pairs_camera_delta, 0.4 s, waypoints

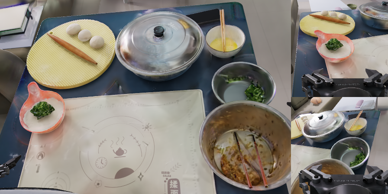R 391 4 673, -35 -17 92, 93 -21 32, 102. L -419 166 822, 34 -33 88, 94 15 -31, 102. Camera 856, -13 -55 -82

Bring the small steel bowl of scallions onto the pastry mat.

R: position x=+49 y=-41 z=+158 rotation rx=-15.5 ry=-2.6 rz=+8.3
